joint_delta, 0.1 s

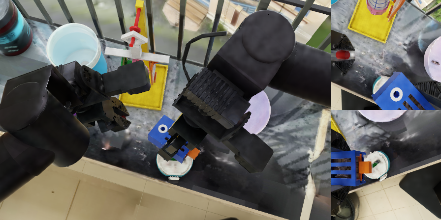R joints -57 -30 65 -100 37 -70 79, 326 -19 142, 2 24 -97, -64 75 17, 56. L joints -51 39 -66 -113 -7 62 -70, 407 80 98, -4 -29 -96, -100 2 3, 15. Camera 174 34 891, 28 -6 -96, -21 -98 0

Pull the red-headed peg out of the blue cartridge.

R500500500500500500500459 L466461421538445547496485
